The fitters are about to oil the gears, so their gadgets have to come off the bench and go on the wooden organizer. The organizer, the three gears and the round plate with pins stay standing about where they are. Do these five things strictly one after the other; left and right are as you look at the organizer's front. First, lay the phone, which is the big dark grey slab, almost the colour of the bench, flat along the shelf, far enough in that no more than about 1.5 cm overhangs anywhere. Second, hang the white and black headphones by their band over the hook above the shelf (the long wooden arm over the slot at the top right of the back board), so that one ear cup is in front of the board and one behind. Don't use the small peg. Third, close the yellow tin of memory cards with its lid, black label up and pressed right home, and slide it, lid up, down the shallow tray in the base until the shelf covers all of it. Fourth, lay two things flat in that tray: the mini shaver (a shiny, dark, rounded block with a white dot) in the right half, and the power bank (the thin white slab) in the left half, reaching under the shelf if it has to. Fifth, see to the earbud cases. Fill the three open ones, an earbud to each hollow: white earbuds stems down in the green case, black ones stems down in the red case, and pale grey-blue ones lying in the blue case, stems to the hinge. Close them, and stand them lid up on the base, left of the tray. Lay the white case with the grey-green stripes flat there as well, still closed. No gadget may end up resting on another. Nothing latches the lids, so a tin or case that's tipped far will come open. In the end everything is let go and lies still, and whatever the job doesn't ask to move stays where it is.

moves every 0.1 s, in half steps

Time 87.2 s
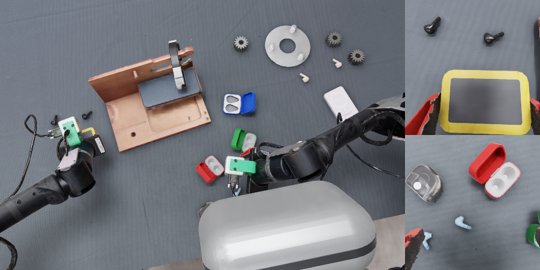C576 R525734280455589501512506599098 L421743308479581555594501535070

hold
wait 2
L523502506500504498490
L581504522501512496490
L656504538501524494490
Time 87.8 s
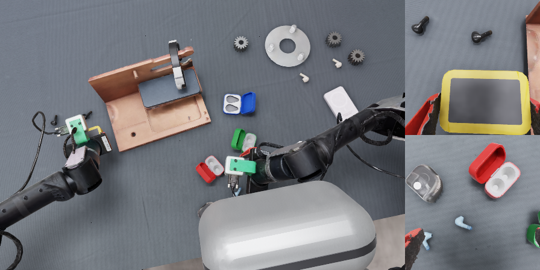C576 R525734280455589501512506599098 L425743309480581555594501533070

L716500543504534491490
L734492535504536491490
L706488517504530491490
L644488505503520493490
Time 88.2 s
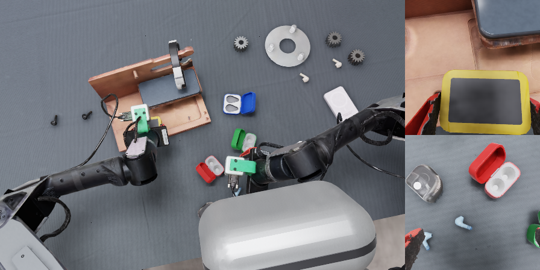C576 R525734280455589501512506599098 L469741316497580559599495511070

L565494500503510496490
L515502499
L498504500
L498504498
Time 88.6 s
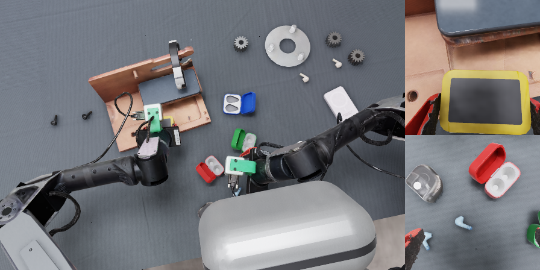C576 R525734280455589501512506599098 L474740316500580560599494508070

L496504497
L496504497
hold
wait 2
L519506516
